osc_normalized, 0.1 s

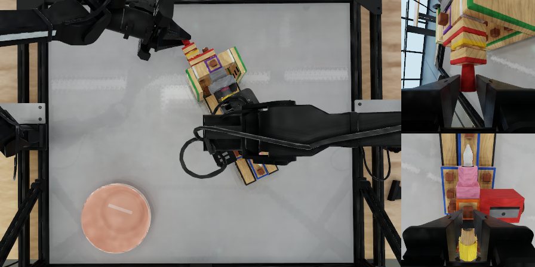R -5 -110 142, -2 0 -100, -42 91 1, 13. L 223 33 113, -14 -89 -43, -20 45 -87, 18. Camera -5 -6 716, 1 1 -100, -1 -100 -1

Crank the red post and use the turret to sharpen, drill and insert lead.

[0.003, 0.005, 0.000, 0.011, -0.032, -0.003, 1.00, 0.007, -0.012, -0.040, 0.000, 0.000, 0.000, 1.00]
